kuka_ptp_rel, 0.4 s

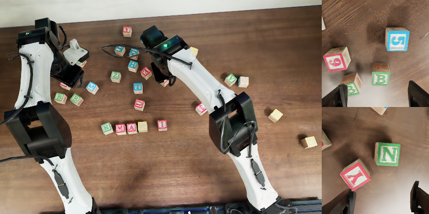R joints 31 139 128 -68 12 17, 467 -12 79, 26 -8 -96, 22 -97 14, 59. L joints 9 131 122 -78 1 42, 447 321 102, 2 -1 -100, -52 -86 0, 61. Camera 47 15 902, 34 2 -94, -5 -100 -4

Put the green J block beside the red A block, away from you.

R: PTP_REL {A1 -4.37, A2 4.01, A3 6.33, A4 0.46, A5 3.01, A6 9.77}
R: GRIP(58.8)
L: PTP_REL {A1 1.36, A2 6.63, A3 9.89, A4 3.60, A5 6.42, A6 0.47}
L: GRIP(59.5)
